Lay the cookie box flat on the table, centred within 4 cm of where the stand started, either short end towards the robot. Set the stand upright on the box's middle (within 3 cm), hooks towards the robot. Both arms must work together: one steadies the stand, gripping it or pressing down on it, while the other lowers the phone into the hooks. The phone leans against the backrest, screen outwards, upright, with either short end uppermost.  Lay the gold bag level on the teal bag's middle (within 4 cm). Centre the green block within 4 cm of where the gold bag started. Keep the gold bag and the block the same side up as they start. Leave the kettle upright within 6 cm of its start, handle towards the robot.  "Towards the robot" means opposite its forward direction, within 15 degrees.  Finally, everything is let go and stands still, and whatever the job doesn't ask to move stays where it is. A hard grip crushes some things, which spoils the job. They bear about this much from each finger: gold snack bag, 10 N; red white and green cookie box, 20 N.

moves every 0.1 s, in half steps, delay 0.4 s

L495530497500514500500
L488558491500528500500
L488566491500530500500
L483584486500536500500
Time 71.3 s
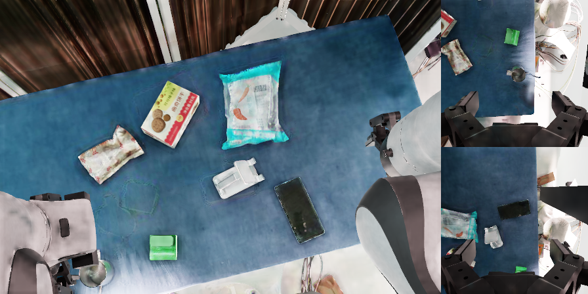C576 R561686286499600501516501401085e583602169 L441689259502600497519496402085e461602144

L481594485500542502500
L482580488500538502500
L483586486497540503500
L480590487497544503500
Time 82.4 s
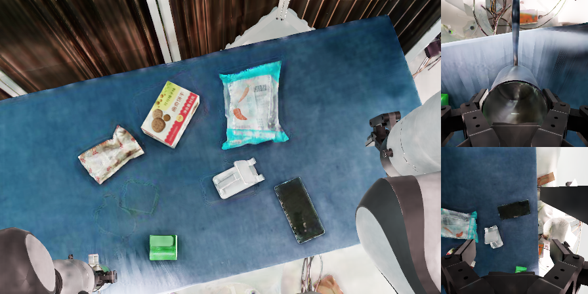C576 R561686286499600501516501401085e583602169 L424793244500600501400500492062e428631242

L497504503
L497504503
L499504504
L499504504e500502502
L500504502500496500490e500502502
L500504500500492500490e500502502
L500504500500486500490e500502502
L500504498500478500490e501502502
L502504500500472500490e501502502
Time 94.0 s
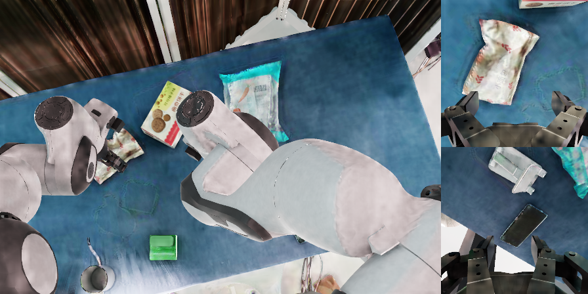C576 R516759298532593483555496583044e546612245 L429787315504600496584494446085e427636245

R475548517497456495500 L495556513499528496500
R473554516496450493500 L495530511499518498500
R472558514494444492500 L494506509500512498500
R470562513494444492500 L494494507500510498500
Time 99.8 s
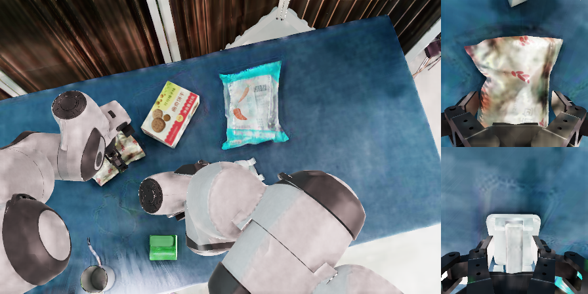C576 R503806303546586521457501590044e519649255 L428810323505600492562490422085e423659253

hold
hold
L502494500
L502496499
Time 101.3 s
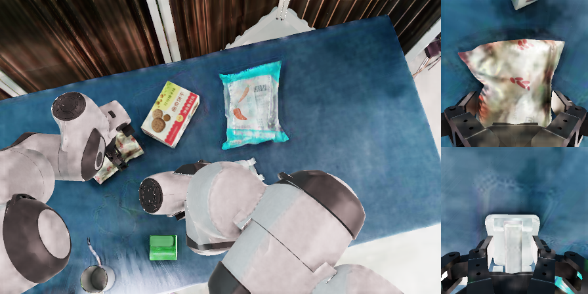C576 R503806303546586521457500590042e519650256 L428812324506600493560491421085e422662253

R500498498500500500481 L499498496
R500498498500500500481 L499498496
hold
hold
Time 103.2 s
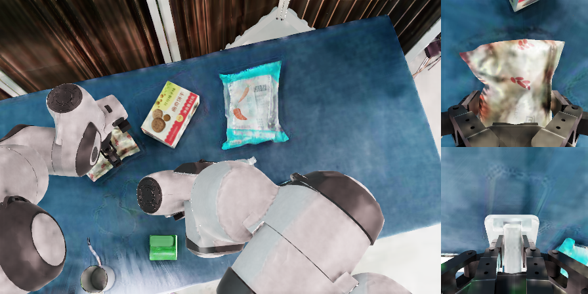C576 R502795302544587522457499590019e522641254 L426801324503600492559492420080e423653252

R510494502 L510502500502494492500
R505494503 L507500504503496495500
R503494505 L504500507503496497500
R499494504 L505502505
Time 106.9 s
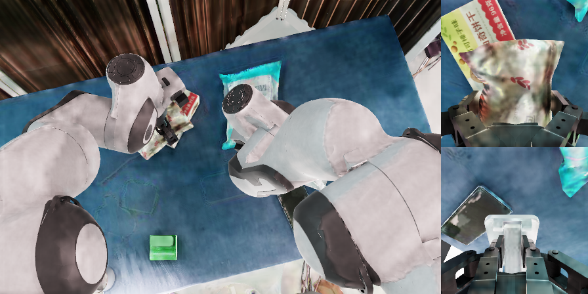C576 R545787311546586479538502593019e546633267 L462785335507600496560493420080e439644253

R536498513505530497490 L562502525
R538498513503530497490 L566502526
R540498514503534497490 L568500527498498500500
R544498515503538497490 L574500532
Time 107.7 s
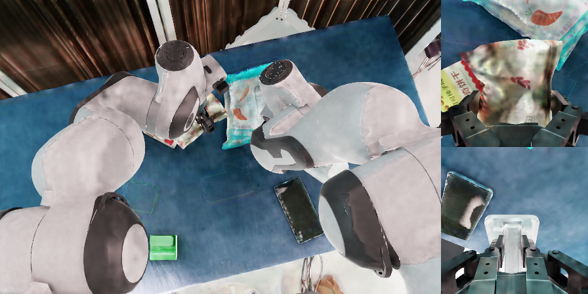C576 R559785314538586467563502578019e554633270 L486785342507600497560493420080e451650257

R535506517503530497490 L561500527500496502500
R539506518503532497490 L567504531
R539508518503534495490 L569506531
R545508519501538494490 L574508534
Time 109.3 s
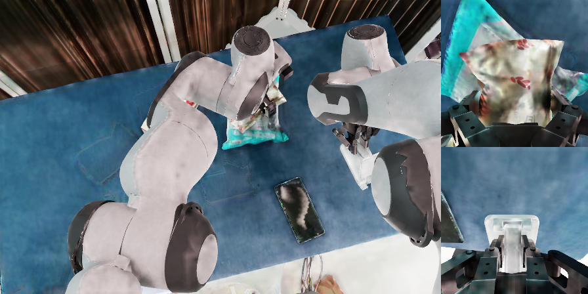C576 R583782320517586452593502537019e570634274 L521791353508600498559494420080e471672259

R518516512499518494490 L497508505
R512518511499514494490 L494504507
R506518510501512494490 L494500507
R502518509501510494490 L492496506
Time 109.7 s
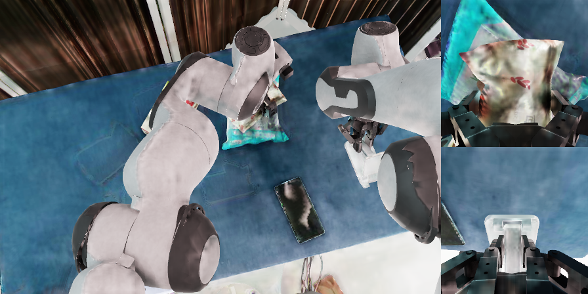C576 R587782321513586451595503530019e573635275 L522793354508600498560494420080e472676259

R502518509501508494490 L493496504
R502518509501508494490 L493494504
R502516507501506496490 L495496505
R502514507 L497498503
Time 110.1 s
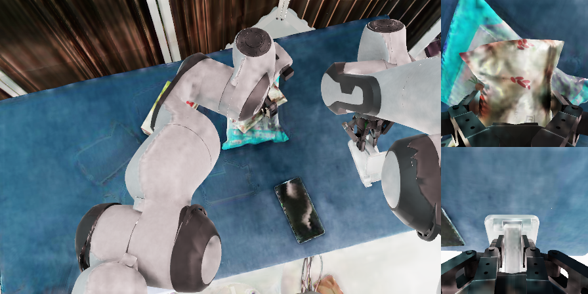C576 R588782321511586451596502526019e574636275 L522794354508600498560494420080e472677259

R501508504
hold
R498498501
R498494500
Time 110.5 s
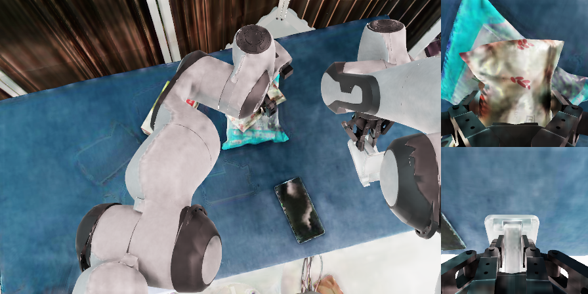C576 R589783322511586450597501523019e574637276 L522793355507600497560494421080e473678259

R498496500
R500496498
R500496498
R500496498
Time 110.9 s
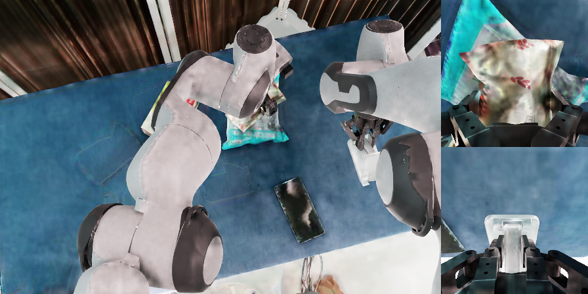C576 R589784322511586450597500523019e573638277 L522794355507600497561494421080e473678259

R500496498
R500496498
R500496498
R500496498 L498500500500502500505
R500496498 L498500500500502500505
R500496498
R500496498
R499496496
R499498496
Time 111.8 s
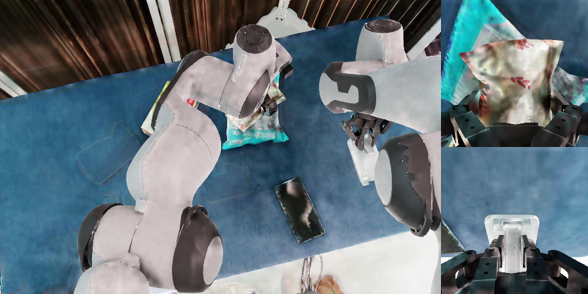C576 R589784323512586450597500523019e573638277 L522794355507600497561494421083e473678259

R499500496
hold
hold
hold
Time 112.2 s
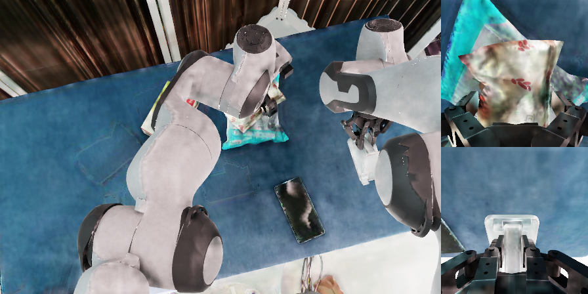C576 R589784323512586451597500523019e573638277 L522794355507600497561494421085e473678259

hold
hold
L499488504
L500476508
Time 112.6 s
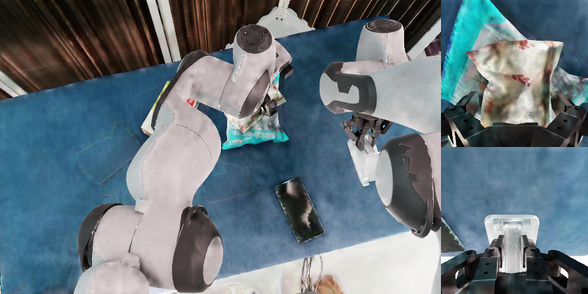C576 R589784322512586450597500523019e573638277 L522794355507600497561494421085e473678259

L501448506
L501420504
L484410473498492501500
L467410439498484501500
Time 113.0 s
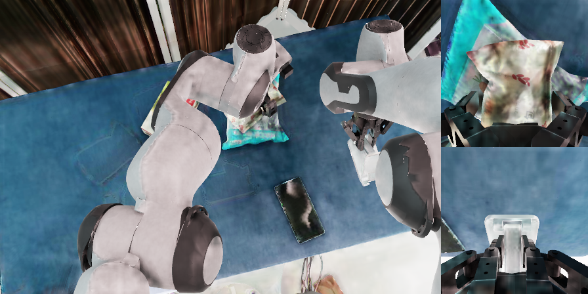C576 R589784322512586451597500523019e573638277 L522794355507600497560494421085e473678259

L453432406496476501500
L443452387496472501500
L437468378496470501500
L437478378497470503500
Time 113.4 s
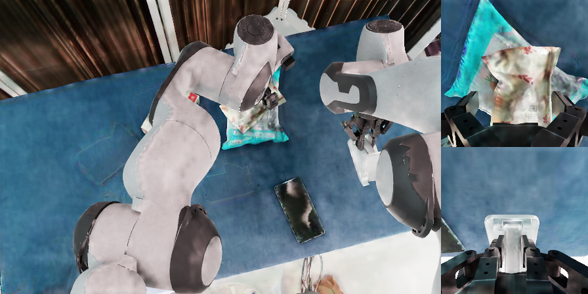C576 R589784322511586451597500523019e573638277 L521785357507600499561496421085e472672259

L438482380497470503500
L441484385500470502500
L445486388500470502500
L446488392500468502500
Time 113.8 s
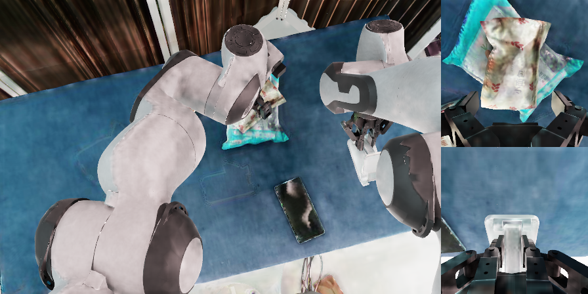C576 R588784322511586451597500523019e573638277 L516779349507600499568495427085e466655258

L445490394500468502500
L447492397500468500500
L446494399500468500500
L448494399500468500500
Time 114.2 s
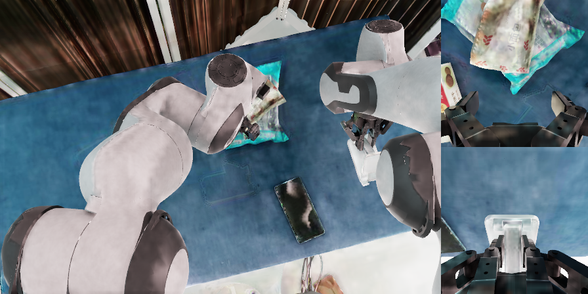C576 R588784322511586451597500523019e573638277 L506779333505600499578496437085e463642253

L448494401500468500500
L450494401500468500500
L449494403500468500500
L449494403502468500500
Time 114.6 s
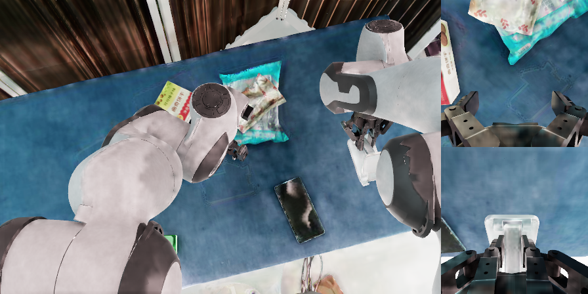C576 R588784322511586451597500523019e573638277 L497781319504600499585497448085e461634249

L451494406502468500500
L453494406501470502500
L455494407501470502500
L457494407501470502500
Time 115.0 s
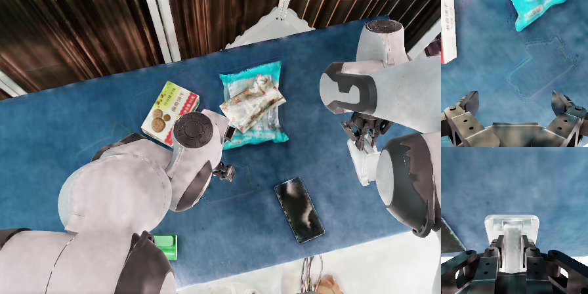C576 R588784322511586451597500523019e573638277 L489783306503600499591497459085e460629246

L456494409501468502500
L456494409501468502500
L456494409502468500500
L456496411502468500500
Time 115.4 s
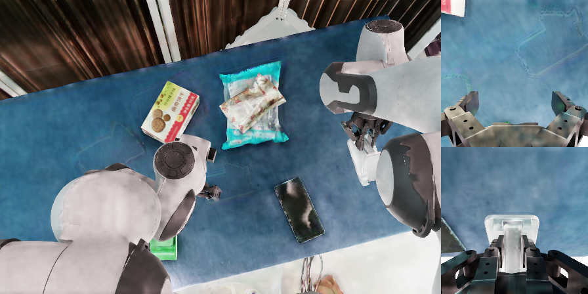C576 R588784322511586451597500523019e573638277 L480785294502600499596498471085e460626244

L456502411501466502500
L458508418501466502500
L466510428501470502500
L480508446502476500500
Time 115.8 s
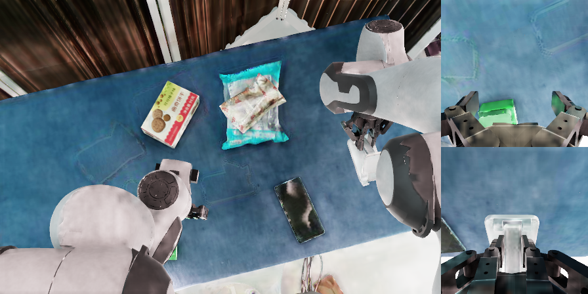C576 R588784322511586451597500523019e573638277 L473787281501600499599499484085e461624243

L490520463502482500500
L495528476502488500500
L499534485502490500500
L501536488502492500500
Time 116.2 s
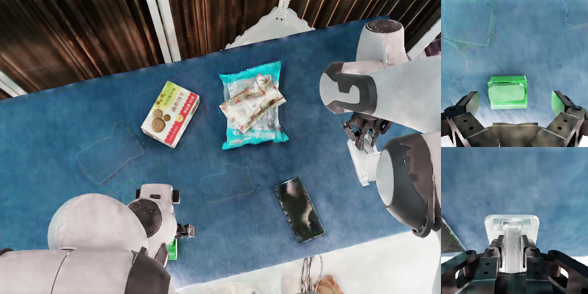C576 R588784322511586451597500523019e573638277 L465788269500600499600500497085e461624243

L502534492502492500500
L503532497504494501500
L502530500504494501500
L502530500504494501500
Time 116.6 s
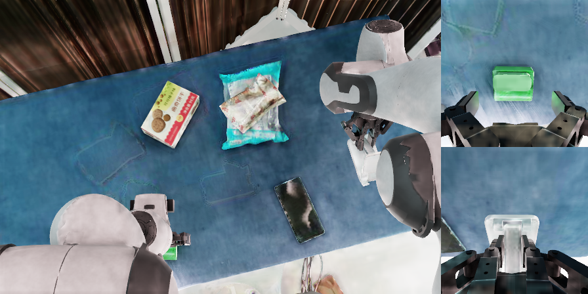C576 R588784322511586451597500523019e573638277 L463790265500600499600500501085e461625244

L502528500502494500500
L503522503502494500500
L505516505502494500500
L504512507504494501500
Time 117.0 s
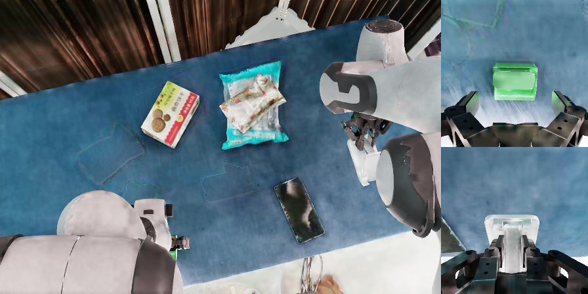C576 R588784322511586451597500523019e573638277 L462794263500600499600500501085e461629246

L506510508504494501500
L505508505504494501500
L505508503
L503508503
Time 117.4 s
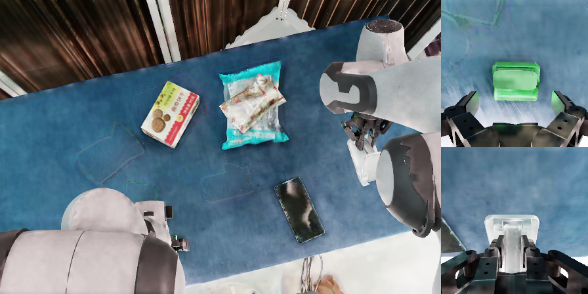C576 R588784322511586451597500523019e573638277 L462796262500600498600500502085e462631248

L501506502
hold
hold
hold
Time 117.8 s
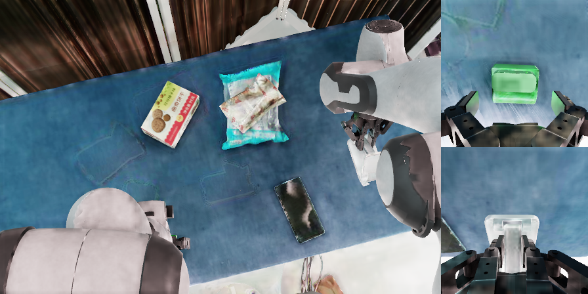C576 R588784322511586451597500523019e573638277 L463797263500600500600500503085e463632248

hold
hold
L502496499
L502496499
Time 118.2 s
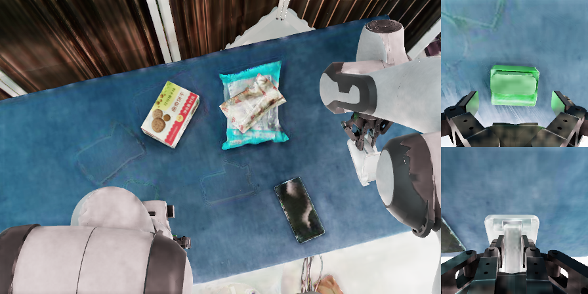C576 R588784322511586451597500523019e573638277 L463798263500600500600500504085e464633249

L502496499
L502496499
L502496499
L500512500498506500500
L498526500498510500500
L498538500498510500500
L498546500498510500500
L498550500500510498500
L500540502500508498500
L500536502500508498500
L500532502500508500500
L499528504500508500500
L499528504500508500500
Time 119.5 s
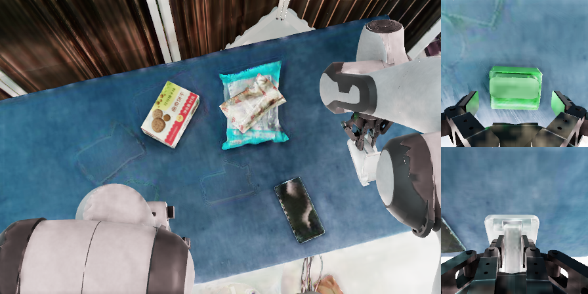C576 R588784322511586451597500523019e573638277 L462801263500600500600500503085e464637251

L499530504500508500500
L499526504500506498500
L500520502500506498500
L500516502500506498500
